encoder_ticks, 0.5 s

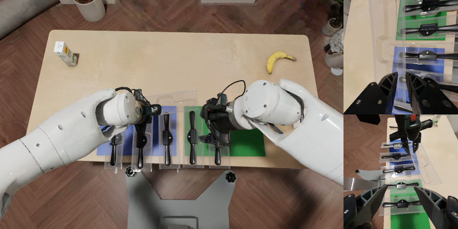R joints 16 -51 -23 -88 58 32 51, 458 -43 218, 1 47 -88, 100 -3 -1, 63. L joints -11 -50 33 -87 -50 32 -33, 515 138 120, 25 -23 -94, -96 -15 -22, 15. Camera 293 32 854, 29 3 -96, 7 -100 -1
2227,1463,1783,1050,2711,2415,2629,63,1919,1481,2423,1055,1480,2413,1673,15

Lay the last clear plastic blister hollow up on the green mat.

2237,1430,1777,1099,2683,2358,2694,64,1929,1558,2381,897,1455,2446,1755,12
